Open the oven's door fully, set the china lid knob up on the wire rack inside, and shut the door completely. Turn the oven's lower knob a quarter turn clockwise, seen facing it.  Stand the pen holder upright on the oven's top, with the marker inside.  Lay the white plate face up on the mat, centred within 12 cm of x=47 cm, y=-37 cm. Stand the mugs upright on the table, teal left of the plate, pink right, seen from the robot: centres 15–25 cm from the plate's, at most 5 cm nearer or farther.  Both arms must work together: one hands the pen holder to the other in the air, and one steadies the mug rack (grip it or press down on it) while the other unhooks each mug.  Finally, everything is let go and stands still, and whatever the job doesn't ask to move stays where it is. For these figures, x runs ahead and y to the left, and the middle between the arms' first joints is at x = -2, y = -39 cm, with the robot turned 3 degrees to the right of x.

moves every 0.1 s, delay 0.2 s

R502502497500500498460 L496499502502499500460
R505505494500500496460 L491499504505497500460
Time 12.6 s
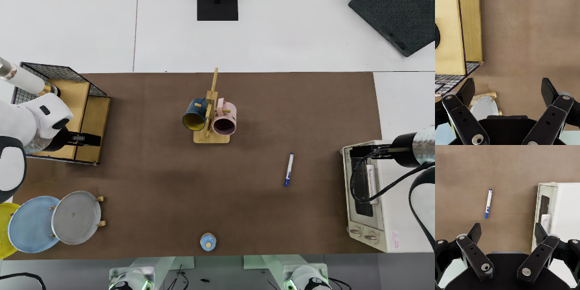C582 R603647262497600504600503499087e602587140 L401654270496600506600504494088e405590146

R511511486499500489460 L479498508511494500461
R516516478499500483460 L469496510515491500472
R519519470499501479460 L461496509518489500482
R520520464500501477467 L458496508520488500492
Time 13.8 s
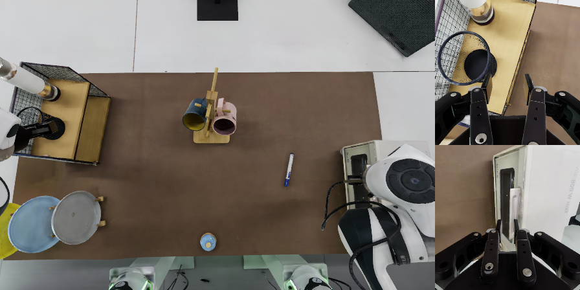C582 R619665241552585499585448501021e599586126 L368654284486587548598504521045e403588137

R517516482502500489500 L491497499507496499500
R513514489502500494500 L498496498504497498500
R510512494502500497500 L501496497503498498500
R509511497503500498500 L502496496502498498500
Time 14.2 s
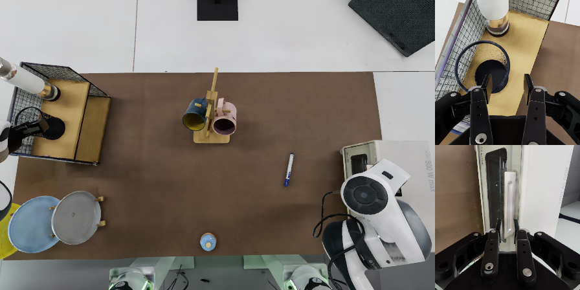C582 R624672235563578498578437501021e599586123 L363655285484583554597502526045e402588137

R507507498503500498500 L502496496
R505506498502500498500 L502496496
R504506499 L502497496
R503506499 L501498497
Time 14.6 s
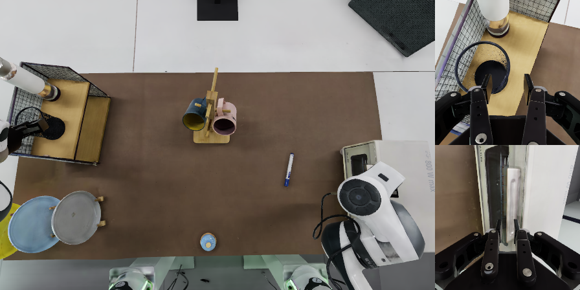C582 R626676235563577499577437501021e598586123 L363655285484583554596501527045e402588137

R503507500
R503505501
R503505501
R503506502
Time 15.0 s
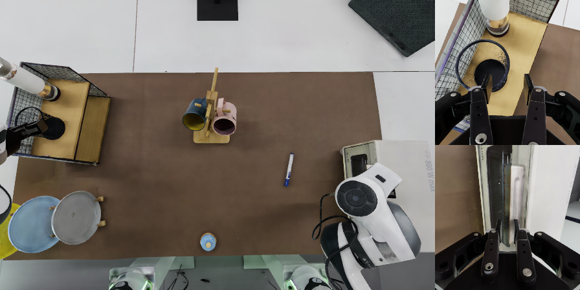C582 R626678234563577499577437501021e598586123 L363654284485582555596500527045e402588135

R503504502
R503504502
R503504501
R503504501
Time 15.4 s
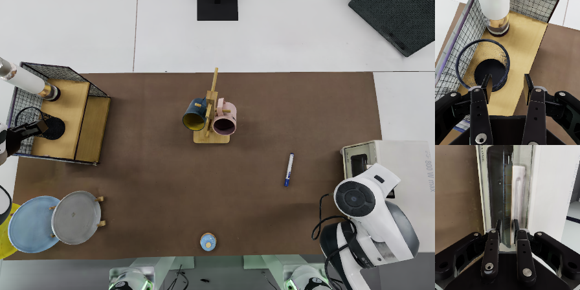C582 R626678234564577499577436501021e598586123 L363654284485582555596500527045e402588135

R503504501
R503504501
R502504501
R502504500
R501504500
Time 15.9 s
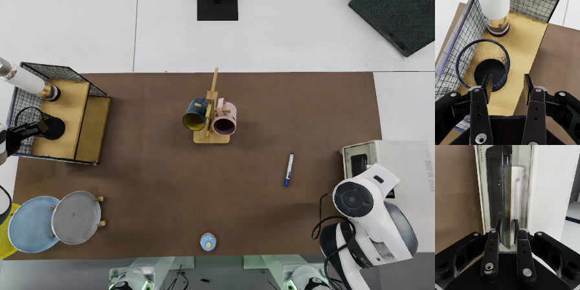C582 R626678235565576500576435500021e598586123 L363654284485582555596500527045e402588135

R501504500
R501504500
R501504500
R501504500
R501504499
R501504499
R501504499
R499504499
R497505499
R492506500
R487507500
R480509500
R475511500
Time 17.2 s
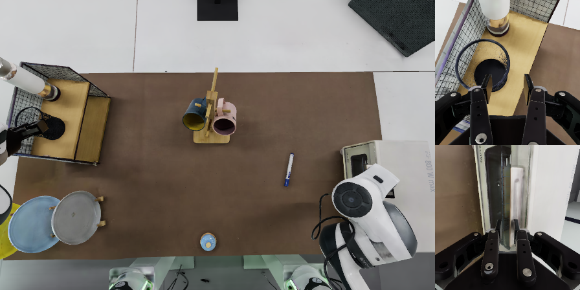C582 R626678235565576501576435500021e598586123 L363654284485582555596500527045e402588135

R469515500
R464518499
R459524499498501503500
R456529499498502503500
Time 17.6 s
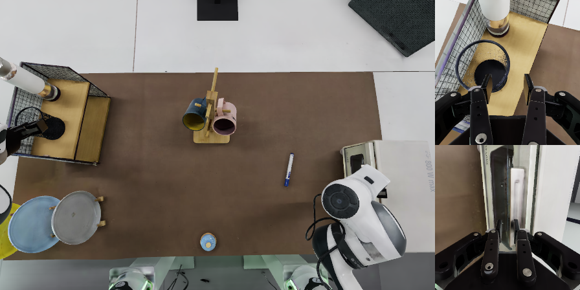C582 R620680235567575502575433500022e597586124 L363654285485582555596500527045e402588136

R457535498497502503500
R459539498497503503500
R470533498497503503500
R476535498497503502500
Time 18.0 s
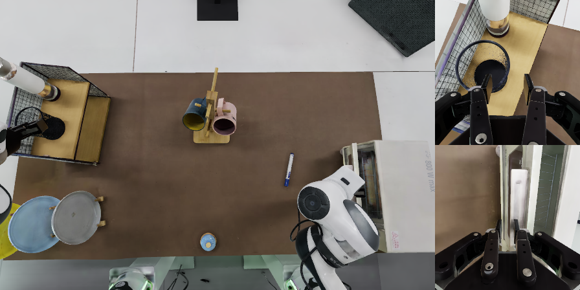C582 R607687235566575504575434500022e596586129 L363654285485582555596500527045e402588136

R480536498497504502500
R485530498497504501500
R488533498497504500500
R491531498497503499500
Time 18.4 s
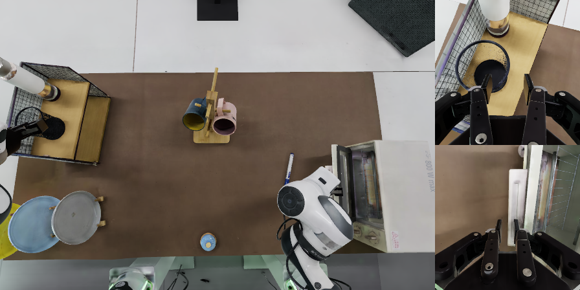C582 R598699235564577504577436500021e594587137 L363654285485582555596500527045e402588136

R494527499497503499500
R497522500498502498500
R500516502499501497500
R501509503500501497500
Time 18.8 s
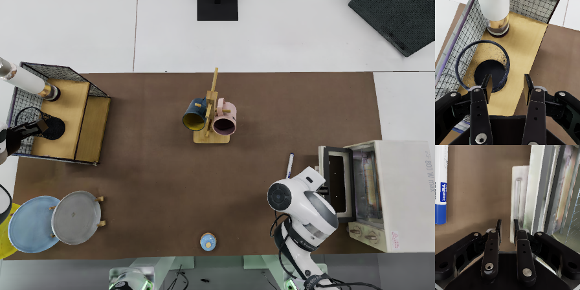C582 R595711234562578500578438500021e593588145 L363654285485582555596500527045e402588136

R501504504500501497500
R501500504500500497500
R501496505501500497500
R501495506501500497500
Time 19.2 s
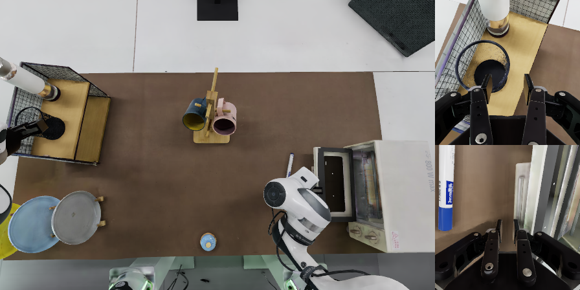C582 R594717233563578499578437501021e593589150 L363654285485582555596500527045e402588136

R501495506
R501496506
R501496506
R501493506
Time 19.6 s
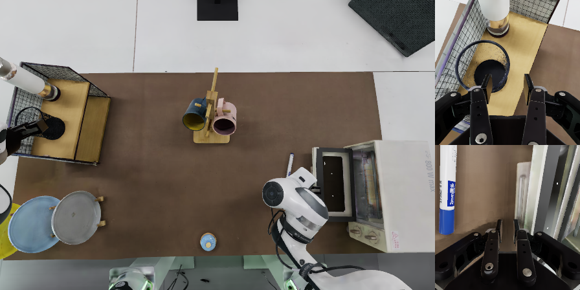C582 R594720233563578499578437500021e593590152 L363654285485582555596500527045e402588136

R501491506
R500489506
R500489506
R500489506
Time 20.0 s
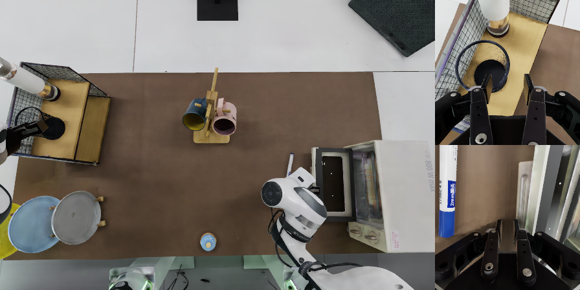C582 R595721233563577499577437500021e593590153 L363654285485582555596500527045e402588136

R500489506
R500489506
R500490504
R501492502
R502493500
R502495499
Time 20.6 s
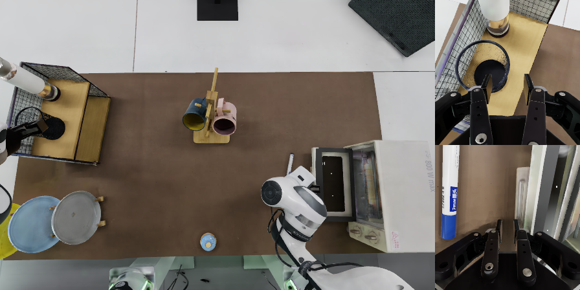C582 R594719235564577500577436500021e593590153 L363654285485582555596500527045e402588136

R502497499
R502498499
R502498499
R502498499
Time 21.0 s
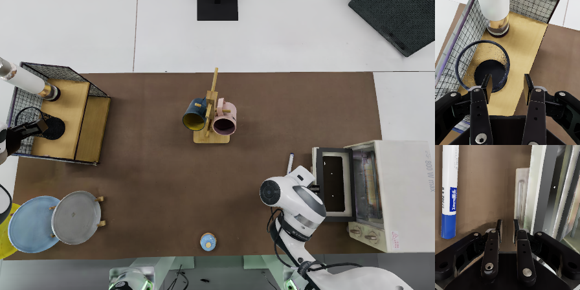C582 R594719235565576500576435500021e592590153 L363654285485582555596500527045e402588136

R502498499
R502498499
R502499499
R502499499
R502500499
R501501498
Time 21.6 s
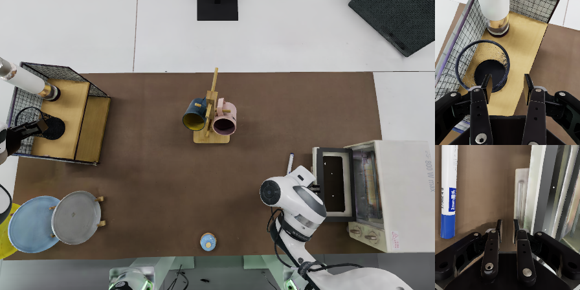C582 R594718235565576500576435500021e592590153 L363654285485582555596500527045e402588136

R501501498
R501501498
R497501498
R493500498
R482499498
R471498499
R459483500
R450470501
R446463498499498501500
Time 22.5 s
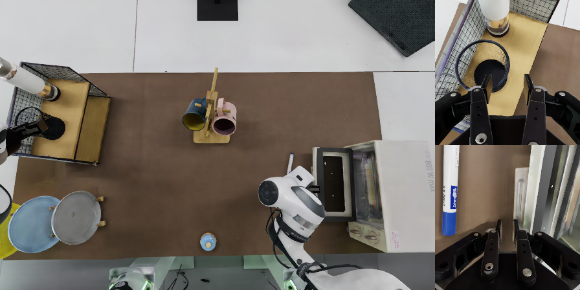C582 R592716235566575500575434500021e592590152 L363654285485582555596500527045e402588136

R446462495497495499500
R449475488494489496540
R451489483492485493540
R453501479490482491540
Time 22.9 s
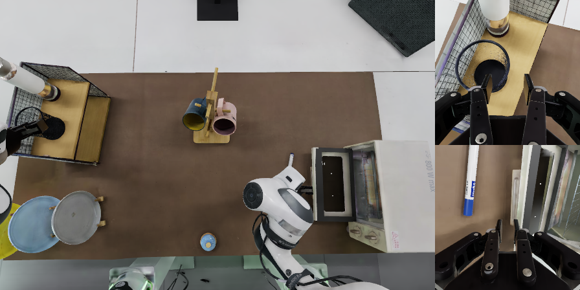C582 R580703234569572502572431504023e589590149 L363654285485582555596500527045e402588136

R455507479489480490540
R456510482489478489540
R456512484489478488535
R456512484489477488526
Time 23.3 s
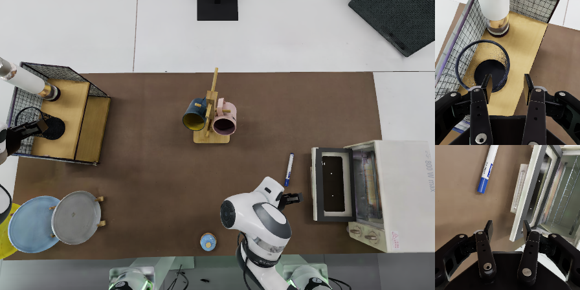C582 R570700225576565508561425524061e586590148 L363654285485582555596500527045e402588136

R455512484489477488516
R454512484489478488507
R454512484488478488500
R453512483488478488500
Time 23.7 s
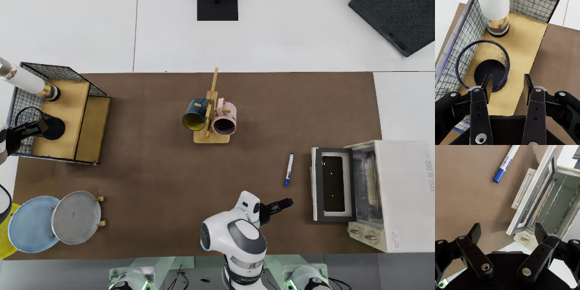C582 R561700219582554519542421544087e581591150 L363654285485582555596500527045e402588136

R453513483488478489500
R452513482488478489500
R452513481488478489500
R452513480488477488500
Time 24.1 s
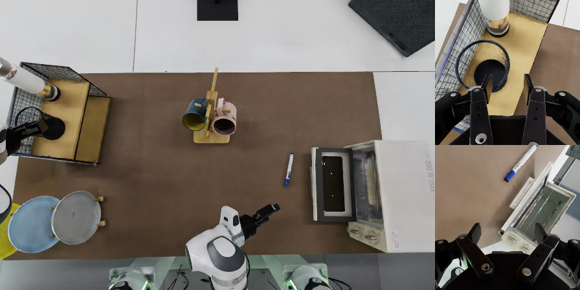C582 R551701213583545532519422560087e576594152 L363654285485582555596500527045e402588136

R452513479488477488500
R452513478488478489500
R452514478488478489500
R452514478488478489500
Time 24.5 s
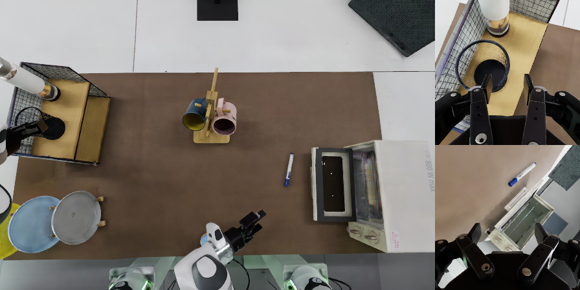C582 R541700207581537546494428569087e571596153 L363654285485582555596500527045e402588136

R452514477487478489500
R452514476487478488500
R452514475487478488500
R452515475487478489500
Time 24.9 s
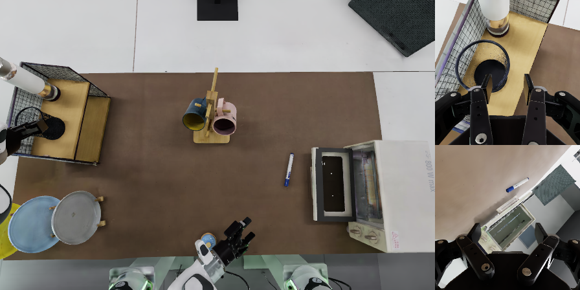C582 R531701201574531559469439572087e566598153 L363654285485582555596500527045e402588136

R453515474487478489500
R453515473487478489500
R453515472487478488500
R453515472487478488500
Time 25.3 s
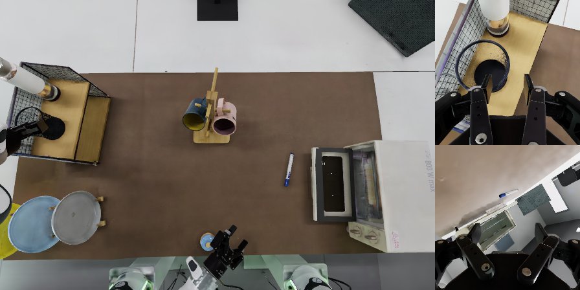C582 R521701195565528571445452569087e562600151 L363654285485582555596500527045e402588136

R453515471486478488500
R453515471486478489500
R454515470486478489500
R453516470486478489500
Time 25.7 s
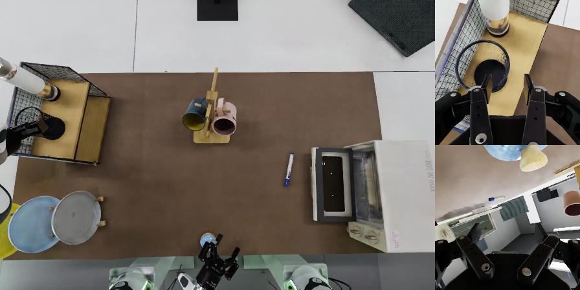C582 R511701188552527581425469559087e559601150 L363654285485582555596500527045e402588136

R453517469485478489500
R462518475488484493500
R465518476488485494500
R466519478488486495500
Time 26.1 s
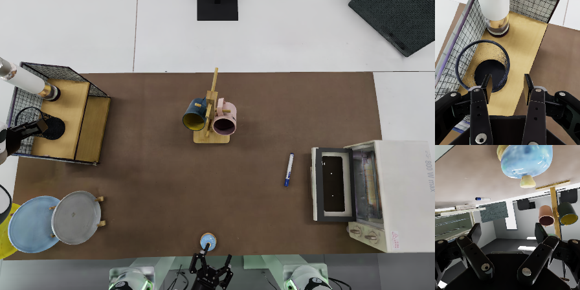C582 R502701182540528587412486545087e557602148 L363654285485582555596500527045e402588136

R466519478488486495500
R471518480490489497500
R475521481491491499500
R478524483492493500500
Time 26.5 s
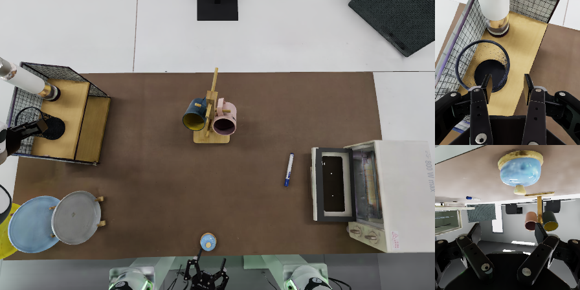C582 R496701179533530589407496536087e557602147 L363654285485582555596500527045e402588136

R480527484492494501500
R481528485492495501500
R481528485493495502500
R481527485493495502500
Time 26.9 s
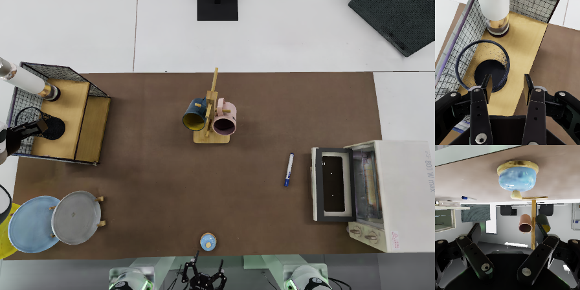C582 R495703178530531590405499532087e556602147 L363654285485582555596500527045e402588136

R481526485493495502500
R483523486493496502500
R484520487494497503500
R484518487494497503500
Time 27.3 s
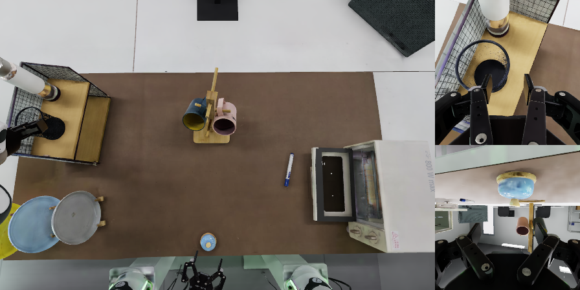C582 R494706177529532590405501530087e555603148 L363654285485582555596500527045e402588136

R484517487494497503500
R484517487494497503500
R484517487494497503500
R487514489495498502500
R492510493497499502500
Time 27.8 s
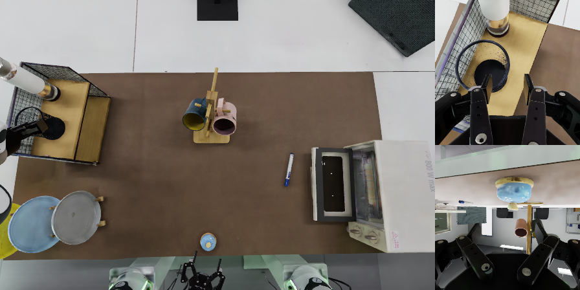C582 R492708176527534590404501528087e554604149 L363654285485582555596500527045e402588136

R496506497
R499503499
hold
hold
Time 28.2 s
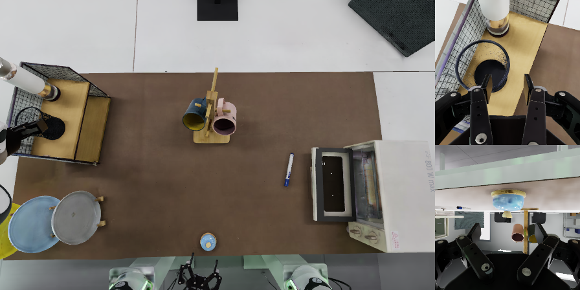C582 R489711174525537589404501527087e553605149 L363654285485582555596500527045e402588136

R502499500
R502499500
R502499500
R502499500
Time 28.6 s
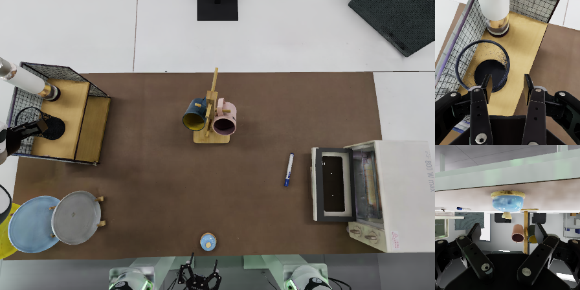C582 R489711174525537589404500527087e552606149 L363654285485582555596500527045e402588136

R502499500
R502499501
R502499501
R503501503
R503504506
R505511513
R507518519
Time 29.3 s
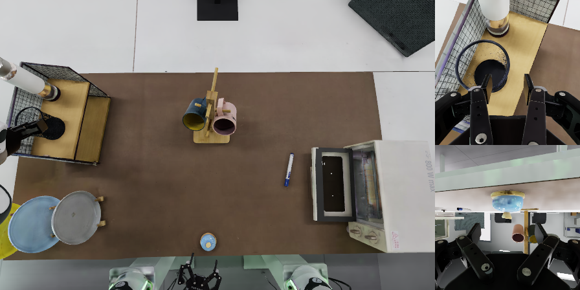C582 R490711174525537589404500528087e553606150 L363654285485582555596500527045e402588136

R508525524
R509530527
R507527523
R506523519
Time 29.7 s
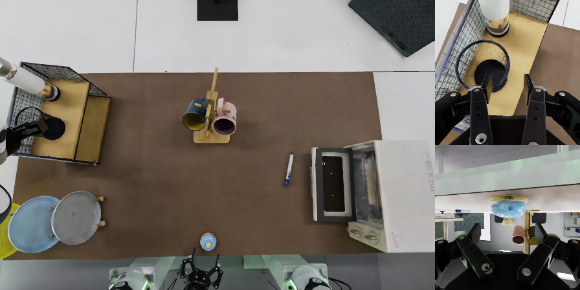C582 R491716180525537589404499527087e552607152 L363654285485582555596500527045e402588136

R503516512
R502511507
R500507504
R500505503
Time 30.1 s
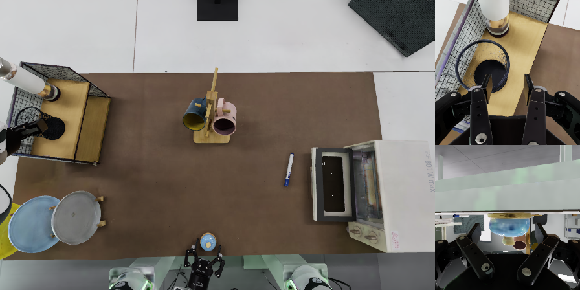C582 R493721184526537589404500528087e551608154 L363654285485582555596500527045e402588136

R500504503
R500504503
R500504503500500500460
R500504503500500500460
R500503502500500500460
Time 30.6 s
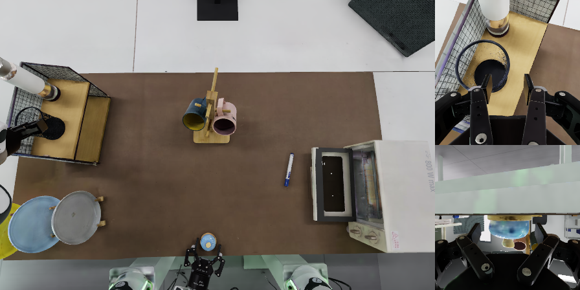C582 R493721184525537589404500528085e551609155 L363654285485582555596500527045e402588136

R500503501500500500460
R500502500500500499460
R501502499500500499460
R501502499499500499460
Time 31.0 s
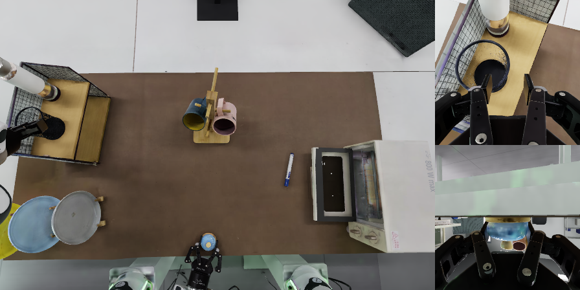C582 R493721185525537589404499527060e551609155 L363654285485582555596500527045e402588136

R501502499499500499460
R501502499
R501502499
R501502499
R501502499
R502498499
R503494500
R506483501
R508472502
R511461503
R513451503
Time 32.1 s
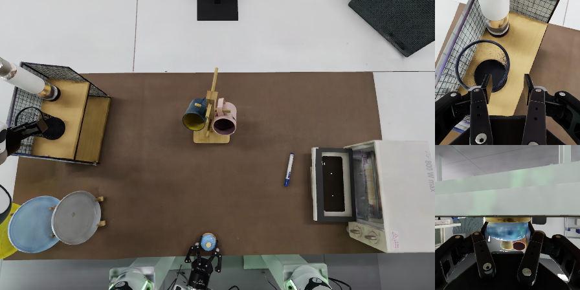C582 R493721185525537589404499527060e552607154 L363654285485582555596500527045e402588136

R512453502
R511459501
R510470500
R508480499
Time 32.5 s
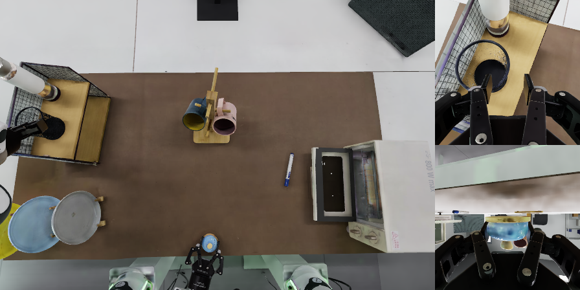C582 R494712186525538589404499528060e557603151 L363654285485582555596500527045e402588136

R507485499
R506488499
R505488499
R505487499
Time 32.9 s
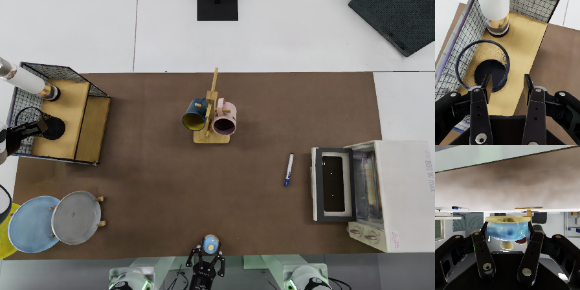C582 R495710186525538589404499527060e560600149 L363654285485582555596500527045e402588136

R504488499
R503490500
R502494500
hold
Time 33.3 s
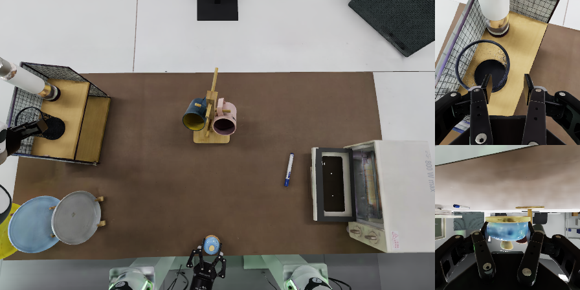C582 R496707186525538589404500528060e562599148 L363654285485582555596500527045e402588136

hold
R499503500
R499503500
R498502500
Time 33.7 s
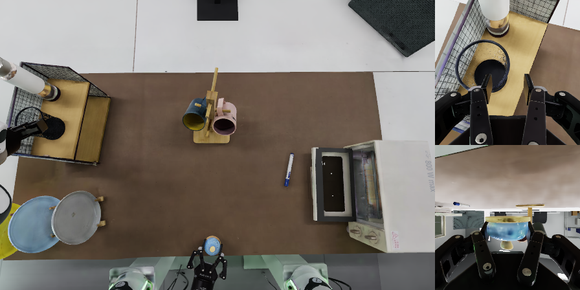C582 R497706186525537589404500527060e563598147 L363654285485582555596500527045e402588136

R498502500
R499502500
R499502500
R499502500
R499502500
R506501503500503500490
R513500505500505500490
R527498511500509500490
R538495515501512501490
R544492517502513501490
R548488518503514501490
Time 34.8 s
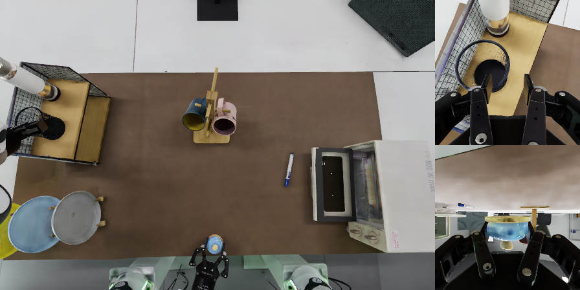C582 R502708188532539586406502534060e564597148 L363654285485582555596500527045e402588136

R549486517503514501490
R550485517503514502490
R538487513503510502490
R539487513503510502490
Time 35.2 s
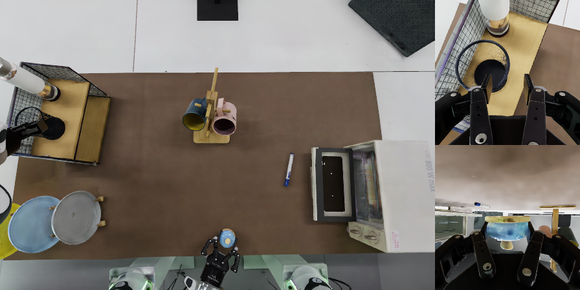C582 R515706194545539581412503547060e568595147 L363654285485582555596500527045e402588136

R542488513503511502490
R548488515503512502490
R538489513503510502490
R540489514503510502490
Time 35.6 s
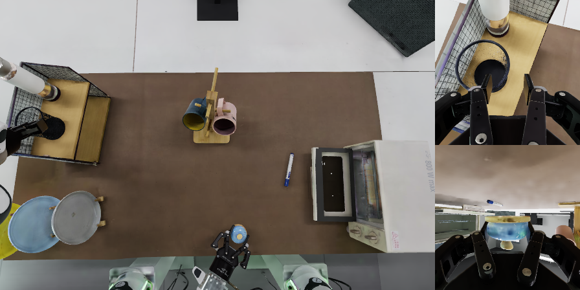C582 R526704198554538575418503557060e573593144 L363654285485582555596500527045e402588136

R542488514503511501490
R547488515503512501490
R538489512502510501490
R539489512502510501490
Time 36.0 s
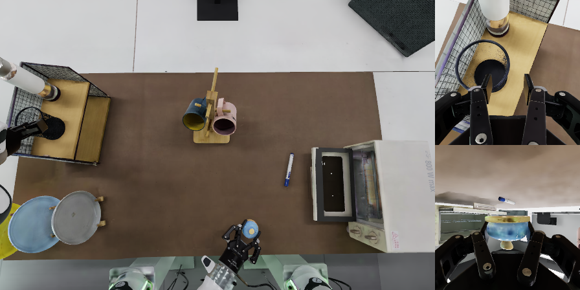C582 R537703202562538569425502566060e577591142 L363654285485582555596500527045e402588136

R541489512502511501490
R546488514501512500490
R538489512501509500490
R539489512501510500490
